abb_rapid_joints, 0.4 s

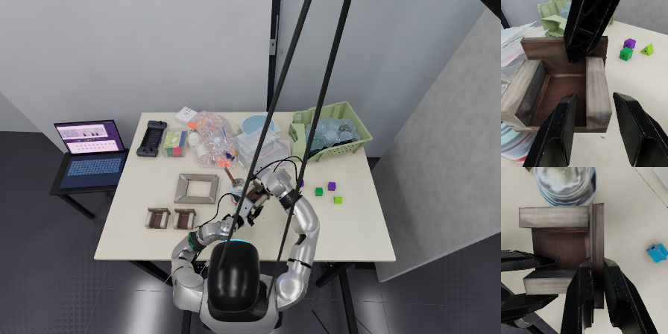R joints -99 -39 56 28 40 84 50, 369 -75 168, 28 30 -91, 73 -68 0, 9. L joints -48 28 -33 -29 -67 54 32, 318 -53 149, 70 -64 -31, -68 -73 -1, 33. Camera -97 -40 1034, 55 1 -84, 0 -100 -1
T_ROB_R: MoveAbsJ [-99.1,-39.2,55.9,28.0,40.4,84.2,49.5], vmax, fine, tool0;
T_ROB_R: g_MoveTo 9.1;
T_ROB_L: MoveAbsJ [-47.7,28.1,-32.5,-29.4,-66.6,53.8,31.9], vmax, fine, tool0;
T_ROB_L: g_MoveTo 32.7;

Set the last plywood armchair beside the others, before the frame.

T_ROB_R: MoveAbsJ [-99.6,-39.1,55.9,28.3,40.3,83.7,49.8], vmax, fine, tool0;
T_ROB_R: g_MoveTo 5.5;
T_ROB_L: MoveAbsJ [-47.9,27.9,-32.5,-29.6,-66.5,53.7,32.1], vmax, fine, tool0;
T_ROB_L: g_MoveTo 22.7;
